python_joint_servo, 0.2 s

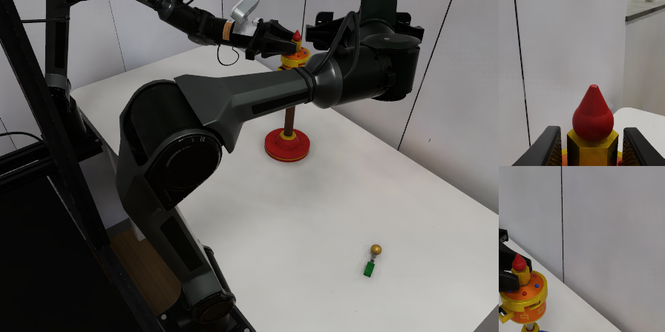R joints -14 79 -72 78 61 -89, 378 -205 431, 65 73 -21, 75 -66 1, 83. L joints -23 112 -70 53 -51 -39, 440 -11 300, 51 -86 1, -86 -51 -1, 28. Camera -134 -582 702, 45 57 -69, 78 -62 0
right.servo_j([-0.243, 1.377, -1.254, 1.358, 1.062, -1.562])
right.gripper.move(0.083)
left.servo_j([-0.397, 1.955, -1.215, 0.924, -0.890, -0.677])
left.gripper.move(0.028)

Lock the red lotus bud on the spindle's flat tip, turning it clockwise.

right.gripper.move(0.084)
left.servo_j([-0.399, 1.952, -1.210, 0.913, -0.884, -0.668])
left.gripper.move(0.042)
